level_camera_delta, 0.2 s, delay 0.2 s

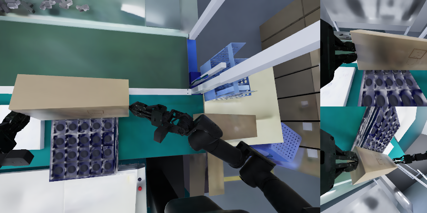R -6 656 66, -85 44 30, -4 -62 79, 0. L -398 634 40, 11 66 75, 4 75 -66, 0. Camera 875, 19 98 11, 98 -19 0

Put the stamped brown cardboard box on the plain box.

R491431496490497504500 L544457520490509492500
